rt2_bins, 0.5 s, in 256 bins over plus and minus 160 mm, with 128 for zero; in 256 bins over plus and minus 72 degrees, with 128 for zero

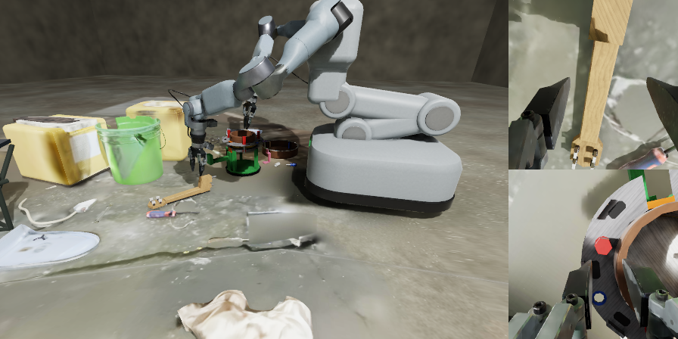R 365 12 271, 17 17 -97, 62 -78 -2, 26. L 534 272 118, 13 -2 -99, -85 51 -12, 59. Camera 43 1275 603, 20 -89 -40, -98 -22 0

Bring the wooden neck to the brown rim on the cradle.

0 128 128 129 128 128 128 191 150 140 96 149 126 115 103
